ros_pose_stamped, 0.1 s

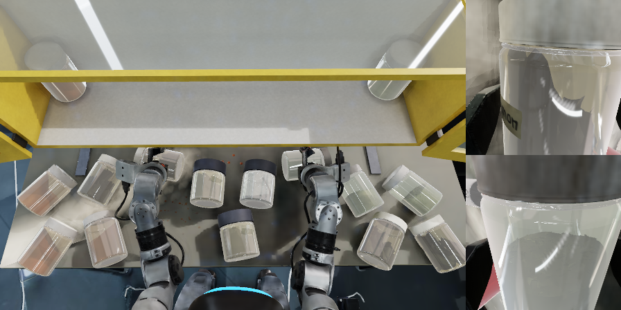R 418 -163 38, 64 6 -77, -76 -14 -64, 82. L 400 226 38, 64 11 -76, 77 -9 63, 82. Camera 90 7 805, 41 3 -91, 6 -100 0
right_pose: {position: {x: 0.4177, y: -0.1629, z: 0.0380}, orientation: {x: -0.717, y: 0.608, z: -0.238, w: 0.243}}
right_gripper: {position: 0.0820}
left_pose: {position: {x: 0.4003, y: 0.2256, z: 0.0377}, orientation: {x: 0.680, y: 0.646, z: 0.287, w: 0.192}}
left_gripper: {position: 0.0820}

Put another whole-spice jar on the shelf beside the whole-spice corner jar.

right_pose: {position: {x: 0.4177, y: -0.1644, z: 0.0389}, orientation: {x: -0.714, y: 0.612, z: -0.240, w: 0.242}}
left_pose: {position: {x: 0.4004, y: 0.2253, z: 0.0377}, orientation: {x: 0.680, y: 0.646, z: 0.288, w: 0.191}}
